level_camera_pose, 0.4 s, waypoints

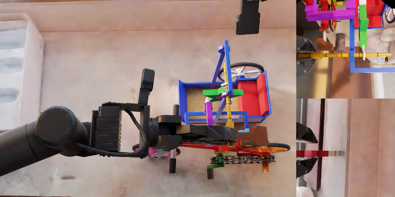R 157 659 563, -2 74 67, -100 1 -3, 32. L 127 649 139, 97 26 -1, 26 -97 0, 14. Camera 909, -6 94 33, 100 6 0
R539665391498574567400501497032 L532662285597526499526403500014

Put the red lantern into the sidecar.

R539665391498574567400501497020 L532662285597526499526403500000
